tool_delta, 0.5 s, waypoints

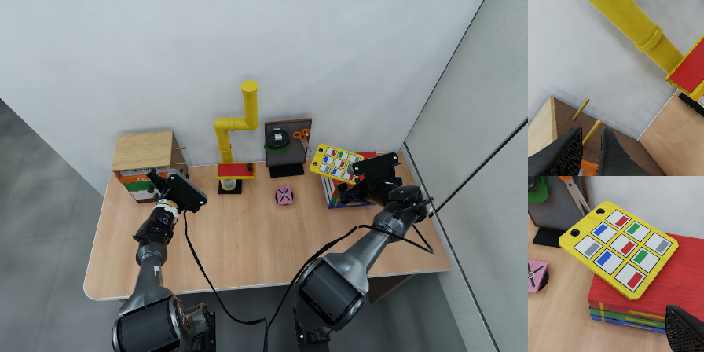R 235 691 434, -18 71 68, 96 -1 27, 99. L -245 705 474, 6 33 94, 63 72 -30, 16. Camera 916, -2 83 55, 100 2 0

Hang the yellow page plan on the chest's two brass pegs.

R500500500 L568540508489522446511
